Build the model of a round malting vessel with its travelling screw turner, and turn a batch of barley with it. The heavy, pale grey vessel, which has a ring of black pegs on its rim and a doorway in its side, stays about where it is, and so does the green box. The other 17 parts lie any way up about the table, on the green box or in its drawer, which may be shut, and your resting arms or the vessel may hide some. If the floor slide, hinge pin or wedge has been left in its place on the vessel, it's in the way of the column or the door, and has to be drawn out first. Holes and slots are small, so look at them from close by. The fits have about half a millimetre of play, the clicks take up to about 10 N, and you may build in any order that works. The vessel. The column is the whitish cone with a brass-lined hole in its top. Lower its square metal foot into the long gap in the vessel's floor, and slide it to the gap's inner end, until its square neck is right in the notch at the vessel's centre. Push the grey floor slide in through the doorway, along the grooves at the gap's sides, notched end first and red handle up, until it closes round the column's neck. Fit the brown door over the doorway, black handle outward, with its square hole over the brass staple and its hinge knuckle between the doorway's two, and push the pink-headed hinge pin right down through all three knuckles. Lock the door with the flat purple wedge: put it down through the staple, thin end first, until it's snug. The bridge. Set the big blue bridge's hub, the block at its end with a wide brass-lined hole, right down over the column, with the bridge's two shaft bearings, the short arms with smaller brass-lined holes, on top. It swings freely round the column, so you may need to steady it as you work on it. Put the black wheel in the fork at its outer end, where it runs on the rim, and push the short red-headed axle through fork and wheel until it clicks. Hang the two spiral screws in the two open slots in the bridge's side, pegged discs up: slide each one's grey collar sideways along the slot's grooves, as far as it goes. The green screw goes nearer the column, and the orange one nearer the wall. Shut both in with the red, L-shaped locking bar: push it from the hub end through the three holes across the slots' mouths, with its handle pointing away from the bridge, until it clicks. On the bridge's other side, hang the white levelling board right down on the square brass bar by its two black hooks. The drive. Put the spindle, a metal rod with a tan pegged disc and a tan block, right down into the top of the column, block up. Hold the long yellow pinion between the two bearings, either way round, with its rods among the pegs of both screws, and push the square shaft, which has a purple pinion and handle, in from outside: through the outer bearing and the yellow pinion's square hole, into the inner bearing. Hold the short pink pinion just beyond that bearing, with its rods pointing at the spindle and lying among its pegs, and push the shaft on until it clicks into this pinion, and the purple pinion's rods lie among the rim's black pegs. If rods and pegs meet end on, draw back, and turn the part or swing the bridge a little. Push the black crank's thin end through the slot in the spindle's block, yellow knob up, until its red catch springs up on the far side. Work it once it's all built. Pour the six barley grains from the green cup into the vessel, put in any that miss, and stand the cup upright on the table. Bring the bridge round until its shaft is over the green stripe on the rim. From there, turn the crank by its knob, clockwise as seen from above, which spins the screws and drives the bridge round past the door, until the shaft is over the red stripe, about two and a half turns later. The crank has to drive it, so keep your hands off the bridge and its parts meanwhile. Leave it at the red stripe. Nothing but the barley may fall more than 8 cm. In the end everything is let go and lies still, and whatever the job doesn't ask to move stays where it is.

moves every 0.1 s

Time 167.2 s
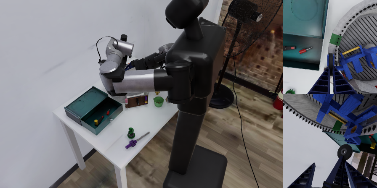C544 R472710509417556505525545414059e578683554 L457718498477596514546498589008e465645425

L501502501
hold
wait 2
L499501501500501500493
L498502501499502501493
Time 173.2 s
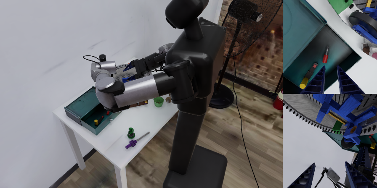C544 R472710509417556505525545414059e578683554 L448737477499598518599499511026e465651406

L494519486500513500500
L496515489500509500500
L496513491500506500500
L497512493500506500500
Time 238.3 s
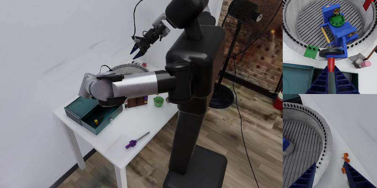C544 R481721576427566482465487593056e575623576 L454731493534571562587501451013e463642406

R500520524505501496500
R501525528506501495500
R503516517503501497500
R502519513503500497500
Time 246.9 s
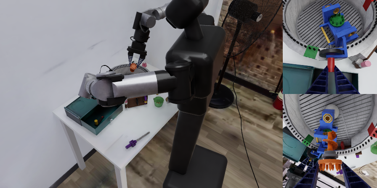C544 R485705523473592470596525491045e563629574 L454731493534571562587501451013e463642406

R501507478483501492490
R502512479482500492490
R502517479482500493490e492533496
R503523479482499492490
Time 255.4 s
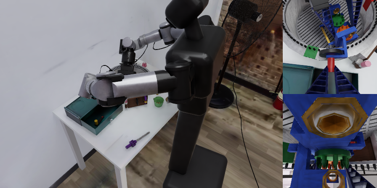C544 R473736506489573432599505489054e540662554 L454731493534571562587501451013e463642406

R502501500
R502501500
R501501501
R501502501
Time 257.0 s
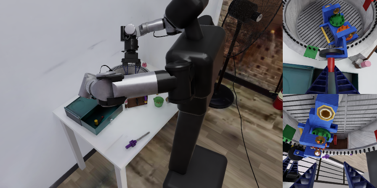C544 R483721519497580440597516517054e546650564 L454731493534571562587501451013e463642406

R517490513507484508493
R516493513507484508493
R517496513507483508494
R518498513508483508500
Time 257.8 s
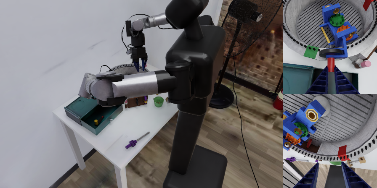C544 R498720532502592460572527564045e556643571 L454731493534571562587501451013e463642406

R517503513507483508500
R517505512507483508500
R518507513507484507492
R519508512507484507492
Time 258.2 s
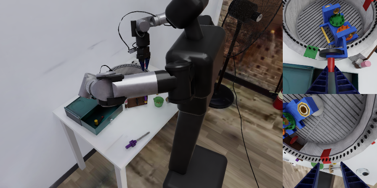C544 R505722538499596471550525583040e563641573 L454731493534571562587501451013e463642406

R518509513507484507500
R519510513507484507500
R519512513507484508500
R519513512507483508500
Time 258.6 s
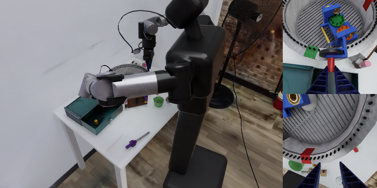C544 R512727544494598482526519595038e572638576 L454731493534571562587501451013e463642406

R519514512507483507500
R519515512507484507500
R520517512507484507494
R520519511506484507494
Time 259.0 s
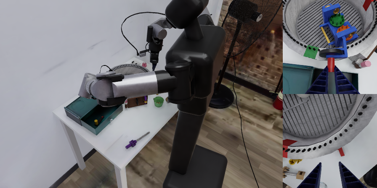C544 R520733550486599491500510600034e581636577 L454731493534571562587501451013e463642406

R519522510506485506500e523504500
R517523509505488505500e519507499
R512519505503491504500
R509516505503493503500
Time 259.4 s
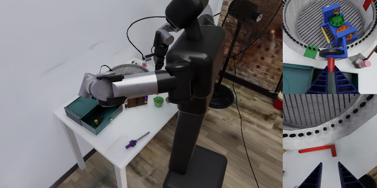C544 R525742554480598495483501599032e588638576 L454731493534571562587501451013e463642406

R508514504503494503500
R507511503502495502500
R506509502501496501500
R504507502501497502500
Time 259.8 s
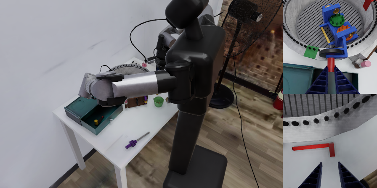C544 R527746555477597497476497597032e590639576 L454731493534571562587501451013e463642406

R504506503501497501500
R504505501501498501500
R502505502501498501500
R503505500
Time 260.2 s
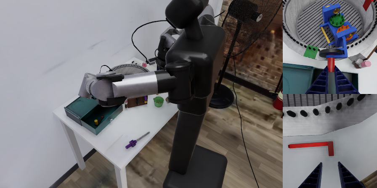C544 R529748556476597498473496596032e591639576 L454731493534571562587501451013e463642406

R502505502501498501500
R501503500
R501502499
hold
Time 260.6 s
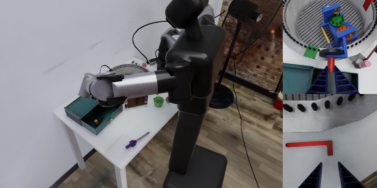C544 R529749557475597498472494596032e592640576 L454731493534571562587501451013e463642406

hold
R497508499
R495514499500499499500
R496513499
R496510500
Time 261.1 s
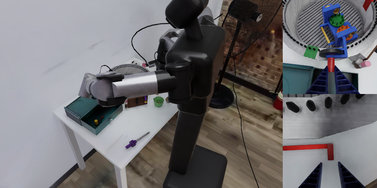C544 R528754557476597498471495596032e590643575 L454731493534571562587501451013e463642406

R495509500
R496508499500499500500
R498506499
R498506499
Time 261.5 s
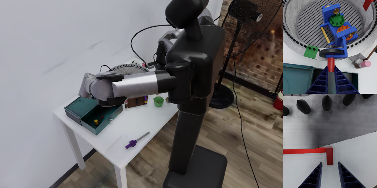C544 R527757557476597498470494595032e588646575 L454731493534571562587501451013e463642406

R498506499
R498506499
R498506499
R499504499
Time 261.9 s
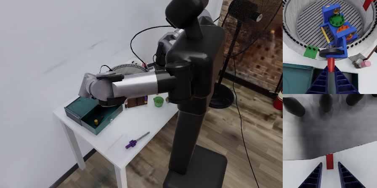C544 R526759557476597498470494595032e588648575 L454731493534571562587501451013e463642406

R500502499
hold
R500501499500500500468
R499500499500500500468
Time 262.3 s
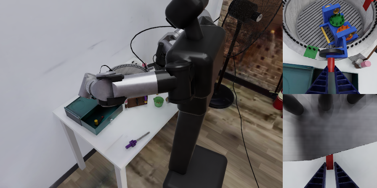C544 R526759557476597498470494595018e588648575 L454731493534571562587501451013e463642406

R500500499499500499483
R500500499499500499489
R499500500500500500489
R499500500500500500489
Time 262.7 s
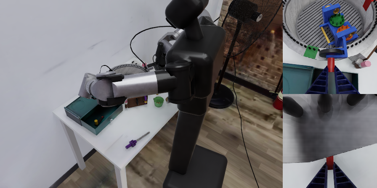C544 R526759557477597498470495595013e587648575 L454731493534571562587501451013e463642406

hold
hold
hold
hold
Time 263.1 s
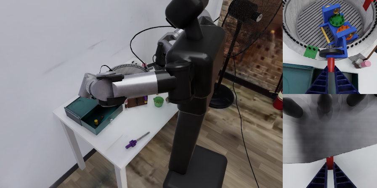C544 R526759557477597498470495595013e587647575 L454731493534571562587501451013e463642406

R500489499
R500477499
R498462502
R497453502
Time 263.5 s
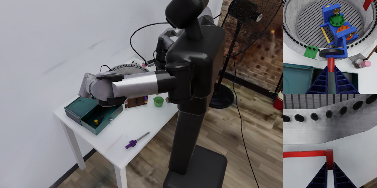C544 R527749556478597497470496595013e589641576 L454731493534571562587501451013e463642406

R496447502
R496446501
R488451503501502502490
R480457504501504502490
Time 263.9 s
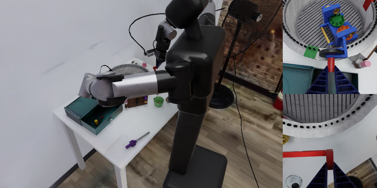C544 R525729556478597498472496596013e591629576 L454731493534571562587501451013e463642406

R470473503501507503490
R463488503501510503490
R463495501500509502490e476523502
R462495500500510503490e475522500
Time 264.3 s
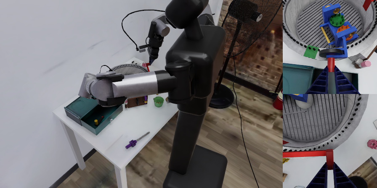C544 R513724557476597501483495598013e584633577 L454731493534571562587501451013e463642406

R463495498499512502490
R464494497499510502490
R464494493498511502490
R464496490497511501490
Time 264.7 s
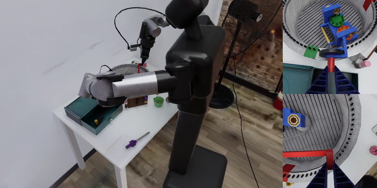C544 R497723554474597502502498600013e571641575 L454731493534571562587501451013e463642406

R465495489497510502490
R479510495499507501490
R492522500
R500526501e500519496
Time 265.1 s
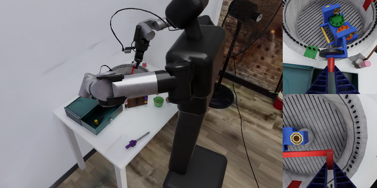C544 R490728552474596503510500600013e564646573 L454731493534571562587501451013e463642406

R500521501e501517497
R499512500
R499509501
R499510501
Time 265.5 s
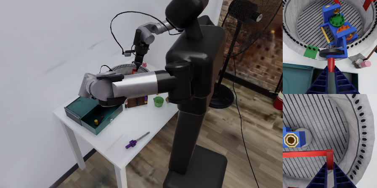C544 R490734552474596503510500599013e564650572 L454731493534571562587501451013e463642406

R500511501
R500508501
R501507501
R500506501
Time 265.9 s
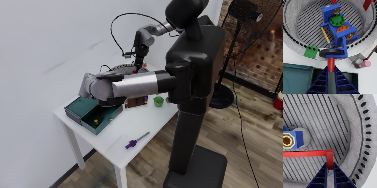C544 R490737552474596503510500599013e564652571 L454731493534571562587501451013e463642406

R500506501
R499506501
R500506501
R500503501
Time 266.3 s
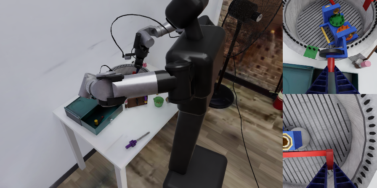C544 R490739552474596503510500599013e563653571 L454731493534571562587501451013e463642406

hold
hold
hold
R498501499500500498490
R497502497500500496490
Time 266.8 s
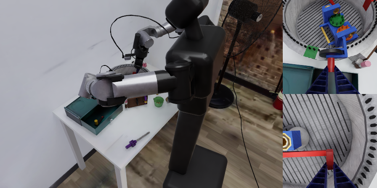C544 R489740551476597503510500599013e562654570 L454731493534571562587501451013e463642406

R496500496500500496490
R498499499
hold
hold
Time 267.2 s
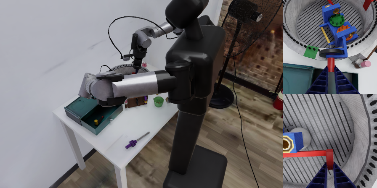C544 R489740551478598503510499599013e559654569 L454731493534571562587501451013e463642406

hold
R500500498
R500500496
R499500494
R499499494
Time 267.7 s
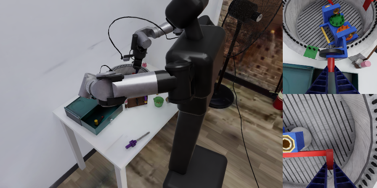C544 R489740550479598503511499599013e559654569 L454731493534571562587501451013e463642406

R499499492
R498500490
R498500491
R498500491
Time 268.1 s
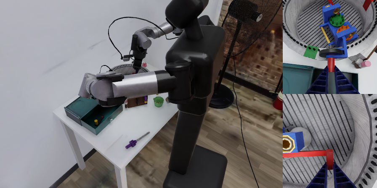C544 R489740550479598505511498599013e559654569 L454731493534571562587501451013e463642406

R498500491
R498500491
R499500491
R499500491
R498500491
R498500491
R499500491
R499500491
R498500491
R498500491
R498500491
R499500494
R499499496
R500499497
R500499500
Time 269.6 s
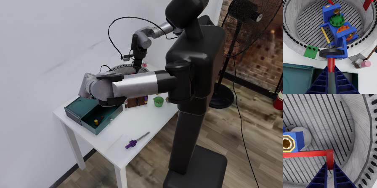C544 R489740550479598504510498599013e559654569 L454731493534571562587501451013e463642406

R500499502
R500499503
R500499503
R500499502
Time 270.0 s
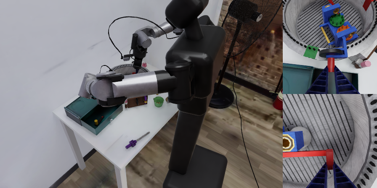C544 R489740551479598503510499600013e559654569 L454731493534571562587501451013e463642406

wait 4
R499500499
R499501499
R499501497
R499501494
R499501493
R499501494
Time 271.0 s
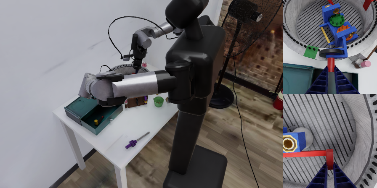C544 R489740549478598503511500599013e559654569 L454731493534571562587501451013e463642406

R500501496
R500501496
R500501496
R500501497
R500501497
R500501497
R500501497
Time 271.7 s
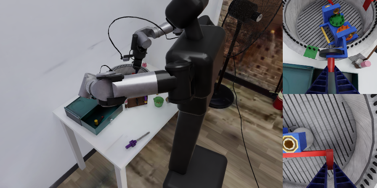C544 R489740549478598503511499599013e559654569 L454731493534571562587501451013e463642406

R500501497
hold
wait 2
R500500496
R499500493500500499490
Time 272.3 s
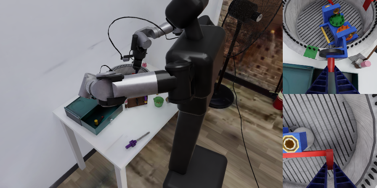C544 R488740547479598503510499599013e558654568 L454731493534571562587501451013e463642406

R499501490
R499500495500501499490
R499499494
R499500491
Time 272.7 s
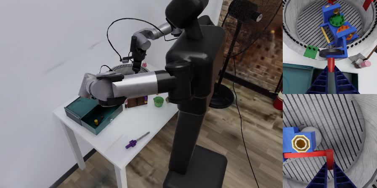C544 R488740543480598502511500599013e556655567 L454731493534571562587501451013e463642406

R499500490
R499499491
R498500489
R498500489
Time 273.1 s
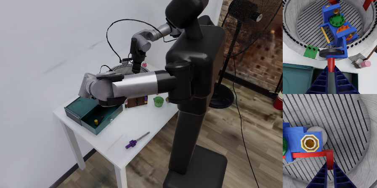C544 R488740540480598503511499599013e554656566 L454731493534571562587501451013e463642406

R498500485
R498500481
R497500479
R498500485
